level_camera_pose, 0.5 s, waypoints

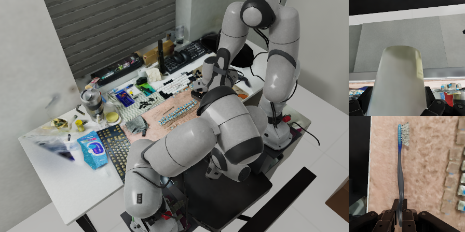R 201 1154 1001, 6 100 -5, -72 7 69, 9. L 113 1144 742, -48 52 70, -83 -3 -55, 80. Camera 1176, 0 77 64, 100 0 0
R550789500506600495428507569009 L528786435452552570417497445080

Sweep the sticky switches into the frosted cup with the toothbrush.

R550788500506600495428507569000 L530808438452553570418500443039
